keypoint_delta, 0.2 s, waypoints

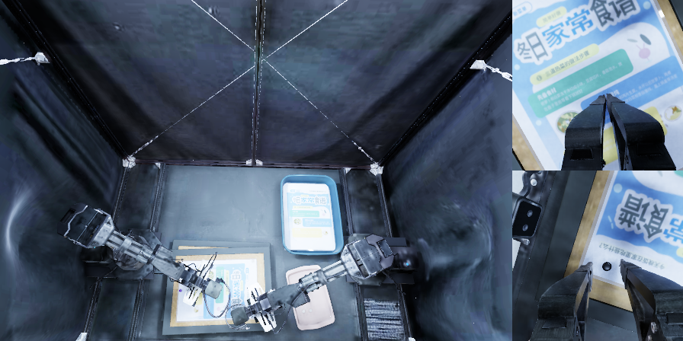R 23 1172 11, -29 95 -12, -39 0 92, 26. L -136 1168 83, 41 90 -18, -38 -1 -92, 0. Camera 1238, 3 90 44, 100 -3 0

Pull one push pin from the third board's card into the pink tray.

R504512503501502505504502497 L498512503498501500498501500
